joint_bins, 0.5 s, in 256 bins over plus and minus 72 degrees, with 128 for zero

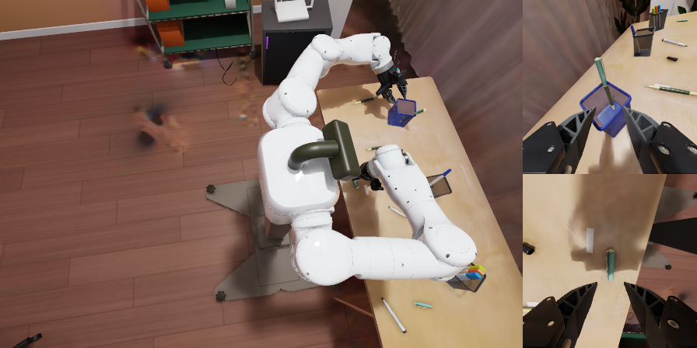R joints -1 -81 -27 -94 -110 -52 -16, 315 100 54, -2 17 -99, -99 -12 0, 44. L joints 28 -34 -10 -39 -49 -22 -59, 556 394 117, 53 -62 -58, -84 -47 -26, 44. Camera -130 -199 1060, 4 33 -94, 99 -13 0

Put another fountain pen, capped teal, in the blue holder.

128 128 128 128 128 128 128 129 115 138 135 104 197 114 137 132
